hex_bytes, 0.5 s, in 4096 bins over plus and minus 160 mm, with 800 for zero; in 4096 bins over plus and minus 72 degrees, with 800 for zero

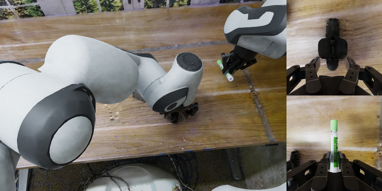R 313 765 543, -21 98 -3, 98 21 6, 16. L 119 857 404, 0 100 0, 100 0 -5, 54. Camera 892, 0 87 50, 100 0 0

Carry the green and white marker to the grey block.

800800800800800800FFE8048078248037FB800FFC
